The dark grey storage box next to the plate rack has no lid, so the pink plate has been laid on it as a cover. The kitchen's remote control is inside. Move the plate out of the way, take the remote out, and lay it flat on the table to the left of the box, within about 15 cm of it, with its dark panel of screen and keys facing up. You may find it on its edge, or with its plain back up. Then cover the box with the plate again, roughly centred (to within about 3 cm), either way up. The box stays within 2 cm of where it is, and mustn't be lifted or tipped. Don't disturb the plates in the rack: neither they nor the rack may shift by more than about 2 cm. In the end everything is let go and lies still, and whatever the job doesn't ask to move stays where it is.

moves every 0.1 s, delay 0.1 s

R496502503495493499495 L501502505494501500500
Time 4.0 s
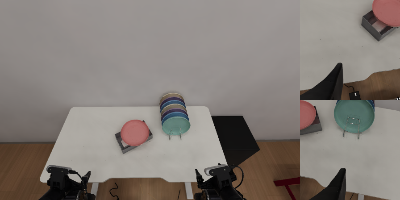C549 R559675297490563577597489522101 L417677296510568573599499487100

R491504506490487497495 L501503509488502501500
R488505509487482495494 L501504514485502501500
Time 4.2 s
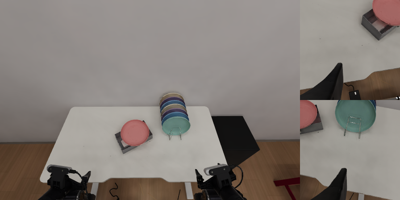C549 R558675297487566574596490525098 L417678297510571570599498487100

R488503511487481494500 L502502516485503501500
R487503514488481492494 L503502519485504501500
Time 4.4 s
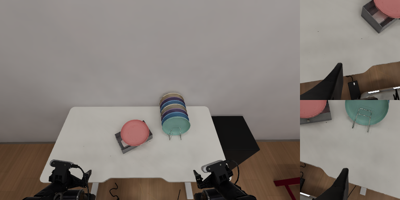C549 R555677298481572566593491536094 L417679298510577563599497487100

R487503516489481491495 L503502521484505501500
R485504518490482489493 L504503525484506501500
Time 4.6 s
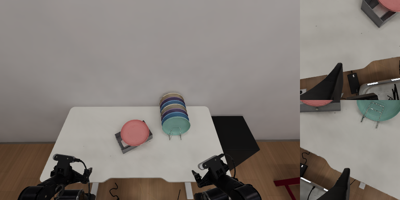C549 R553678299477578558587491548090 L418680301511583555599497486100

R483504519491483488495 L504504528485506501500
R481506522492484486494 L505506533486507501500
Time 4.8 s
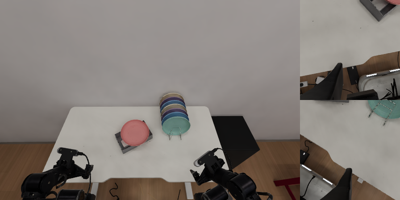C549 R551679301476583549581489558086 L418681304512588546598496483100

R478507523493483485500 L506507537486508500500
R475508526495484485493 L506508542488508500500
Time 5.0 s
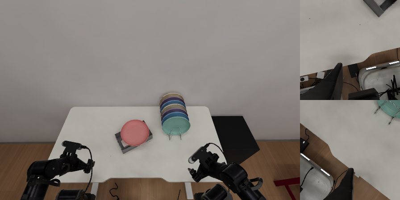C549 R549680303477587544576488564083 L418682308512591539598495481100

R473509527496485485495 L507509544490509500500
R479507522498488488500 L506507535494507499500
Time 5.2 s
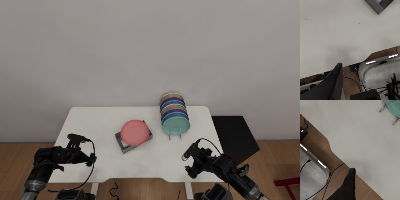C549 R544683307482592536566484573079 L419684316513595529597494476100

R477508523500489489500 L506507535497507499500
R473510526501488488500 L506508537498507499500
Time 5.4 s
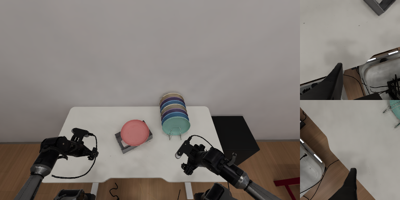C549 R541684310486593533559481578077 L419685322514596525596493473100

R475509524502489489500 L506507534498506499500
R472510525503489490492 L505506533499505499500
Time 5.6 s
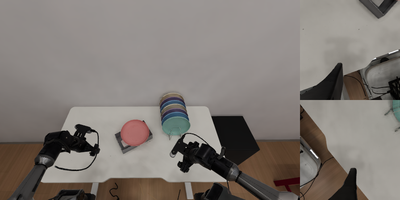C549 R537686313491594532553478582077 L420687327515596523595492469100

R470512526503489490492 L506506532500506499500
R466513529504489490495 L506506534501506499500
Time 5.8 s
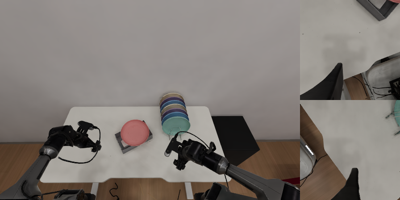C549 R533689316495595531546475585072 L420688332516597521594492467100

R475509522504492493500 L505505525501505499500
R474510521504492494500 L505505524502504499500
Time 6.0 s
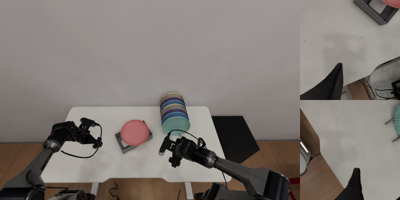C549 R528692320499595532540471587070 L421689337517596520593492464100

R471512522505491494500 L506506525502505499500
R465515525505489493500 L506507529502505500500
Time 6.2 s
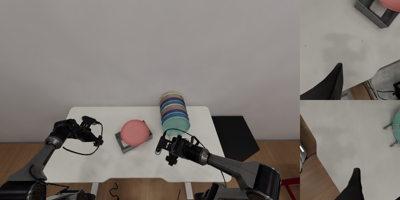C549 R525693323501594533535469588070 L421690340517596521592492462100

R471511520505491495500 L506505524502504500500
R470512520505491496492 L506505525503505499500
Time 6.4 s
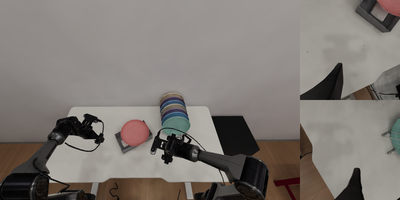C549 R520696326502594535529466589070 L421692345517596521591492460100

R468514520505491496492 L506506528503505499500
R463517523505490496500 L507508533504506499500
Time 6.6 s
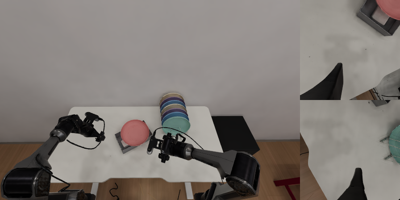C549 R516699329503593537524463590064 L422692348518596522590493458100

R472512517505493497500 L505506525503504500500
R472513516505492498495 L505506525503504500500
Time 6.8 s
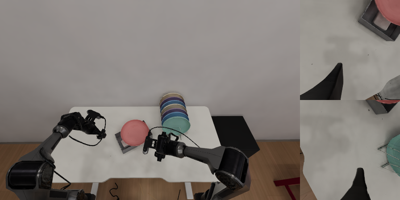C549 R511702332503592539519461590062 L422694353518596523589494455100

R469515517505492498495 L506506527504505500500
R463518519505490498500 L507507531504506500500
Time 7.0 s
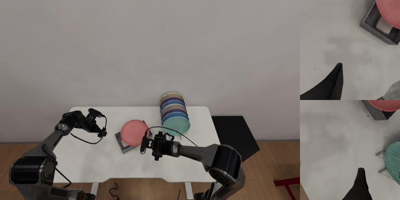C549 R507704334503591541515459590059 L422695357518595524589495454100

R469514515505492499500 L507505525504505499500
R469515514505491499500 L507505525504505499500
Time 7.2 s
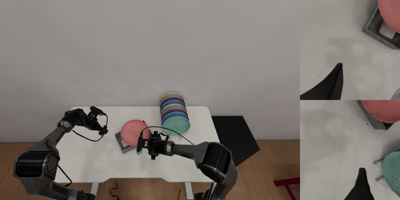C549 R502707337502590543510457590058 L423696361518595525587496451100

R466517514505491499500 L507506527505505500500
R463520515505490499500 L507507530505505500500
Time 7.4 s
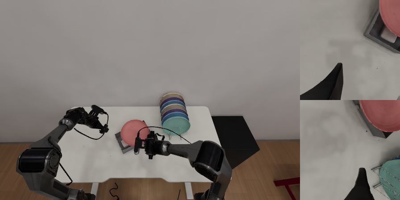C549 R499709338502590544507456589058 L423696364519595526586497450100

R471515512504492500500 L506505524504504500500
R475513509504493500492 L506504521504503500500
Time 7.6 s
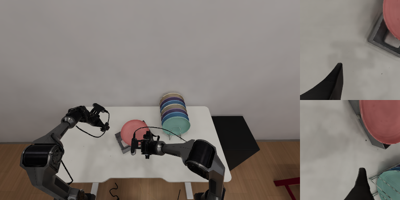C549 R493714341500588547501453588058 L424698369519594529585499447100

R477512508503494501492 L506504518503503500500
R477512507503494501500 L506504518503503500500
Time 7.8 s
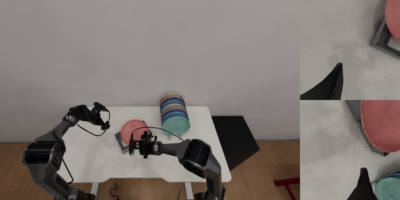C549 R491715342499588548499452588054 L424698371519594529584500446100

R480510506503494501500 L506503516503503499500
R483508505503495500500 L505503513503502499500
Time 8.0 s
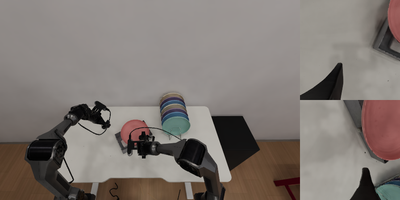C549 R488718343497587548496452587051 L424699374519593531583501445100

R485506504502496500500 L505502511502502499500
R487505503502496500500 L505502510
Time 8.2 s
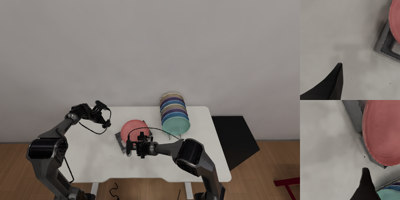C549 R485719344496587549494450587051 L424699376520593532583502444100

R488505503502497501500 L505502509502501500500
R488505503502496500500 L505502508
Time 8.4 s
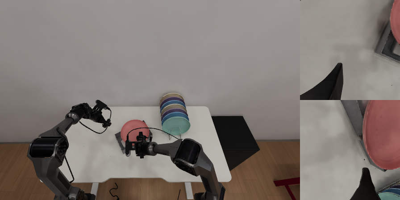C549 R484720345495587550493450586051 L424700378520593532582502443100

R488505503502497501500 L505502508502502500500
R490503502501497500500 L504502507
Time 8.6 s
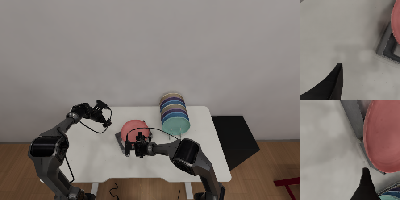C549 R483721345494586550492450586051 L425700379520592533582503443100

R492501501 L503501505
R494500501 L503501504
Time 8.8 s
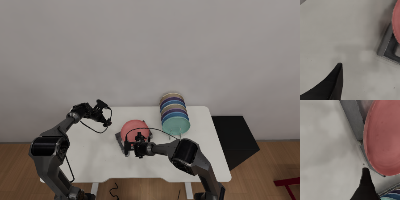C549 R482722346494586550491449586051 L425700379519592533582503443100

R496501500 L504500503
R497501499 L504500503
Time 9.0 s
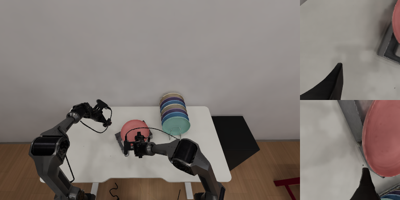C549 R481722346494586551491449586051 L425700379519592533582504442100

R497501499 L503500503
R497500500 L503501502
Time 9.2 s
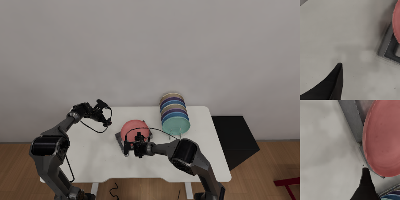C549 R481722346494586551491449586051 L425700380519592533582504442100

R497500500 L502500501
hold
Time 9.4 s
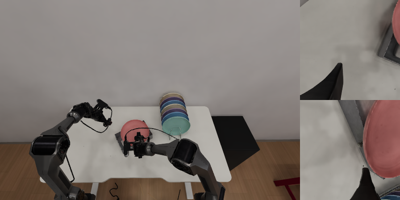C549 R481722346493586551491449586051 L425700380520592533581503442100

hold
hold
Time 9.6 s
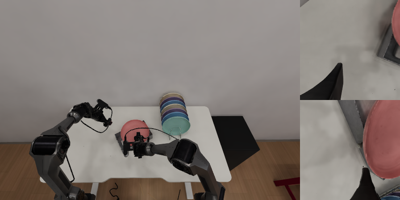C549 R480722346493586551490449585051 L425700380520592534581503442100

hold
R493513500
R485524500
R484525499
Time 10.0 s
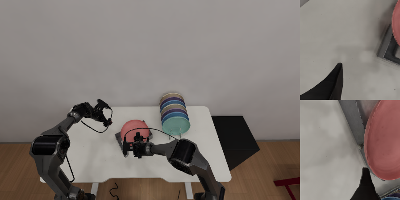C549 R479724346494586551489449585051 L425700380520592534581503442100

R486524501501501501492
R489520504501501502492
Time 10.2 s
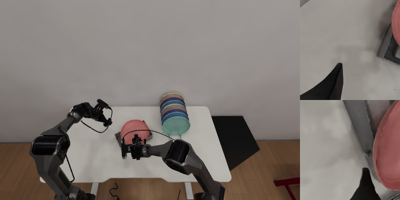C549 R477728345494586550488449585051 L425700380520592534581503442100

R490518505
R492514504
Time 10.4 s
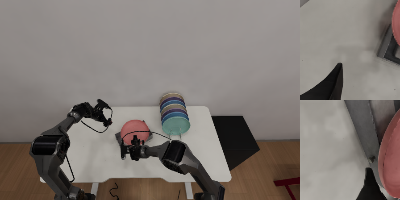C549 R475733346493586551489449585043 L425700380520592534581503442100

R495511505500501501485
R497509506500501501485
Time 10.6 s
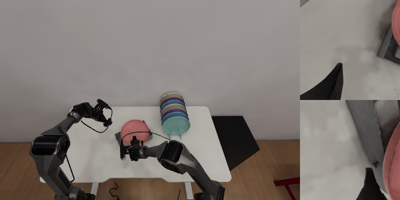C549 R474735346493586551489449585040 L425700380520592534581503442100

R499508507500501501492
R500507507
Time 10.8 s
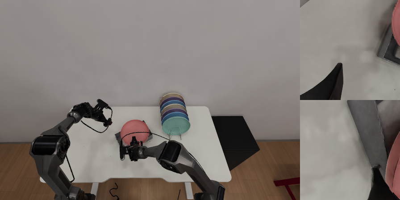C549 R473737346493586551488449585029 L425700380520592534581503442100

R501507508
R502507509
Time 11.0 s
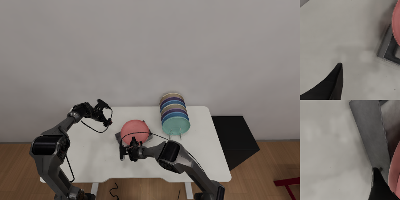C549 R472738347492586551488449585029 L425700380520592534581503442100

R502506508
R502503506
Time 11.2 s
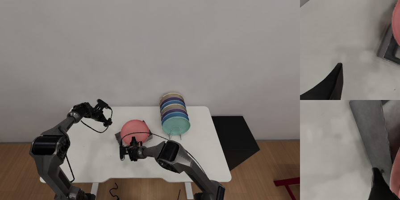C549 R472739347492586551488449585029 L425700380520592534581503442100

R502501505
R502499504
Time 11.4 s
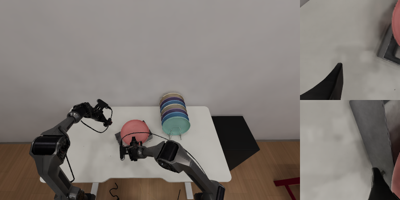C549 R472740348492586551488449585029 L425700380520592534581503442100

R503499504
R503499504
R503499504
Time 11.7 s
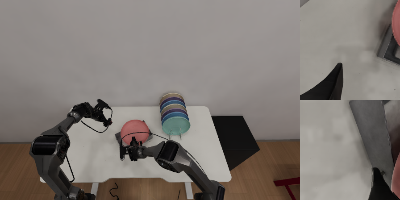C549 R472740348492586551488449585029 L425700380520592534581503442100

R502499503
R502499502
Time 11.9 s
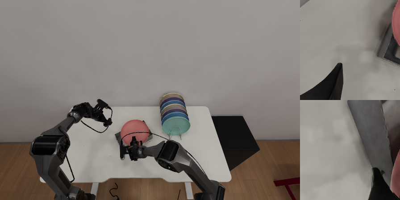C549 R472740348492586551489449585029 L425700380520592534581503442100

hold
hold
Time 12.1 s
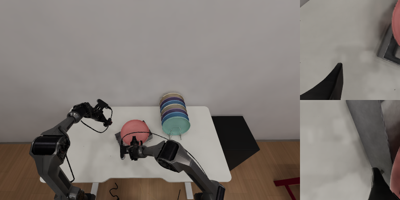C549 R473740349493586551489449585029 L425700380520592534581503442100

hold
hold
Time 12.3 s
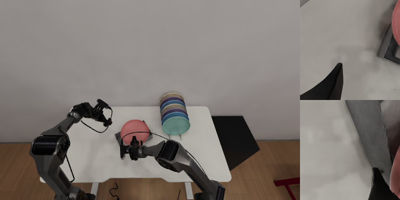C549 R473740349493586551490449585029 L425700380520592534581503442100

R500500500500500500471
R500500500500500500471
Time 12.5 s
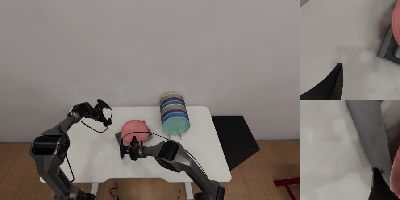C549 R473740349493586551490449585022 L425700380520592534581503442100

R500500500500500500485
R501502499500500499495
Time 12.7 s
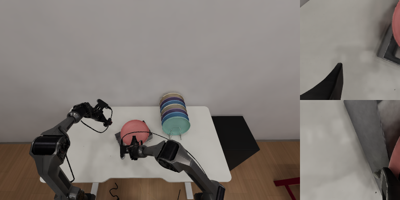C549 R473739349492586551490448585006 L425700380520592534581503442100

R501502499
hold
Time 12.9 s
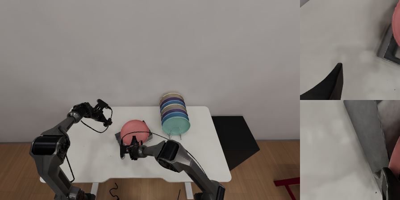C549 R473739349492586551490448585005 L425700380520592534581503442100

R501486499
R501471499
R502466499
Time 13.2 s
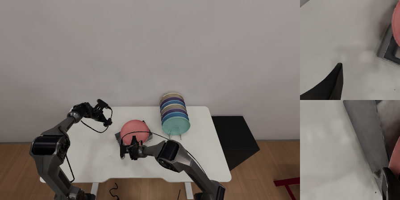C549 R472738349492586551490448585005 L425700380520592534581503442100

R513466492499501500496
R523469485499502499496
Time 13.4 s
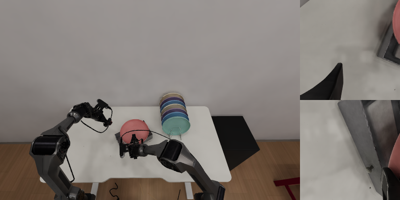C549 R472734349492586551490449585005 L425700380520592534581503442100

R522477486
R525485483 L512503498500503500500
